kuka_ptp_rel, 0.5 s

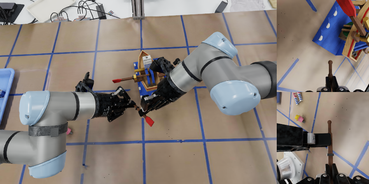R joints 97 -81 115 -108 -48 -21, 393 -7 162, -30 64 -71, 25 -66 -71, 8. L joints -95 -94 -137 -15 51 -58, 428 34 151, 26 -66 -71, 60 -46 65, 7. Camera 226 -16 698, 41 4 -91, -2 -100 -5

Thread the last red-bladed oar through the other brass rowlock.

R: PTP_REL {A1 0.03, A2 0.00, A3 0.14, A4 -0.27, A5 0.05, A6 0.11}
R: GRIP(0.3)
L: PTP_REL {A1 0.01, A2 0.00, A3 -0.12, A4 0.20, A5 0.06, A6 -0.06}
L: GRIP(17.9)
